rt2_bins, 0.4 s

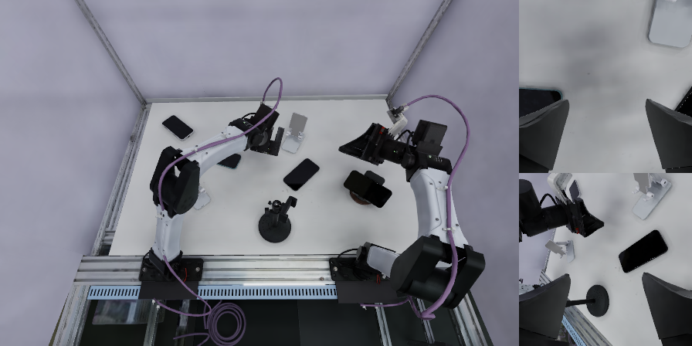R 305 -257 235, 66 66 -35, 30 -66 -69, 89. L 422 13 94, 59 -14 -79, -29 -96 -5, 90. Camera -127 5 847, 50 2 -87, 0 -100 -2

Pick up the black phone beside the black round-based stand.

0 133 123 126 132 128 122 1 114 92 124 127 131 100 0
